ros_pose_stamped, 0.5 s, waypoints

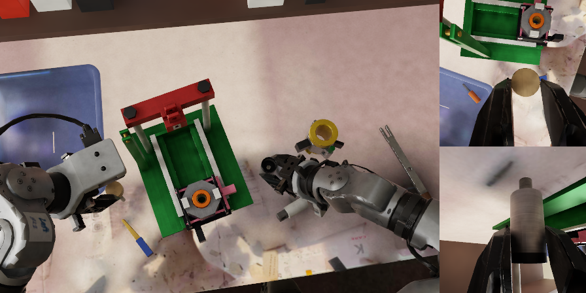R 300 -84 52, 41 52 -75, -77 64 2, 28. L 249 162 225, 16 -45 -88, -93 -38 3, 23. Camera 107 22 899, 27 -3 -96, -9 -100 0
right_pose: {position: {x: 0.2995, y: -0.0837, z: 0.0520}, orientation: {x: -0.392, y: 0.848, z: 0.161, w: 0.319}}
right_gripper: {position: 0.0278}
left_pose: {position: {x: 0.2492, y: 0.1619, z: 0.2246}, orientation: {x: 0.806, y: -0.537, z: 0.197, w: 0.149}}
left_gripper: {position: 0.0234}

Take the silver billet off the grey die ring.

right_pose: {position: {x: 0.2959, y: -0.0845, z: 0.0385}, orientation: {x: -0.394, y: 0.849, z: 0.160, w: 0.313}}
right_gripper: {position: 0.0000}
left_pose: {position: {x: 0.2492, y: 0.1620, z: 0.2246}, orientation: {x: 0.807, y: -0.537, z: 0.197, w: 0.149}}
left_gripper: {position: 0.0000}
